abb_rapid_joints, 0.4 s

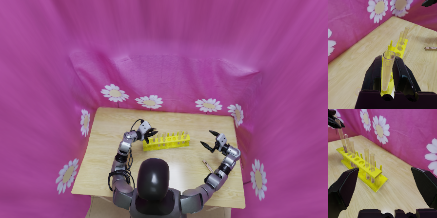R joints -48 -43 -30 47 7 3 92, 358 -249 192, 59 78 -19, 80 -61 -2, 82. L joints -56 31 -3 -9 -18 65 -48, 368 42 205, 50 -77 -39, -83 -55 4, 14. Camera -97 -26 1172, 54 3 -84, 7 -100 1
T_ROB_R: MoveAbsJ [-48.2,-42.7,-30.5,47.5,7.3,2.7,92.0], vmax, fine, tool0;
T_ROB_R: g_MoveTo 81.8;
T_ROB_L: MoveAbsJ [-56.0,31.1,-3.3,-9.5,-18.0,64.7,-48.5], vmax, fine, tool0;
T_ROB_L: g_MoveTo 13.9;

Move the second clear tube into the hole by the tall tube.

T_ROB_L: MoveAbsJ [-80.4,40.4,-11.1,18.4,-21.1,52.2,-76.1], vmax, fine, tool0;
T_ROB_L: g_MoveTo 0.0;
